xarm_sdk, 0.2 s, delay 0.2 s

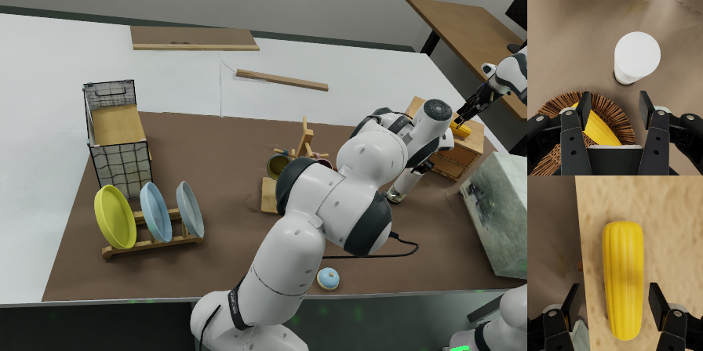R 742 -487 252, 15 19 -97, 80 -59 1, 66. L 516 -189 211, 30 -35 -89, -79 -61 -3, 56. Camera -212 522 966, 64 -21 -74, -11 -98 18
right.set_servo_cartesian([742.5, -486.8, 252.3, 179.2, -14.1, 53.8])
right.set_gripper_position(643)
left.set_servo_cartesian([515.9, -189.3, 210.8, -177.9, -27.4, -53.2])
left.set_gripper_position(543)

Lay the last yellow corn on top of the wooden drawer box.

right.set_servo_cartesian([736.3, -420.7, 252.2, 177.5, -16.4, 47.7])
right.set_gripper_position(648)
left.set_servo_cartesian([490.7, -123.3, 224.4, -179.4, -21.3, -63.4])
left.set_gripper_position(332)
